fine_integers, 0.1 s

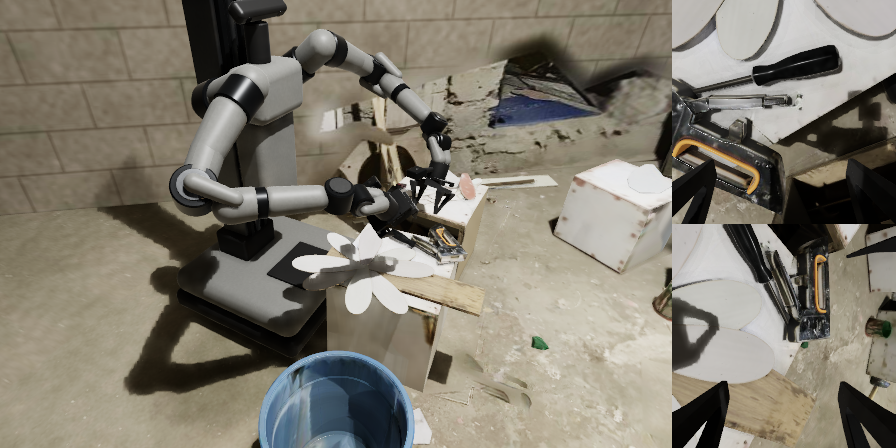R 458 -26 483, 23 62 -75, 60 51 62, 67. L 458 183 423, -7 -43 -90, -90 42 -13, 81. Base. Camera 722 -851 1064, -40 72 -56, 88 48 0
45754,-2617,48313,-10728,-27191,-11172,6736,45763,18313,42314,14688,-23916,4770,8091,0,0,0

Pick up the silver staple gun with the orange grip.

45893,-2577,49156,-9965,-27023,-12491,6780,46272,18221,42080,16501,-22815,4924,8158,0,0,-1
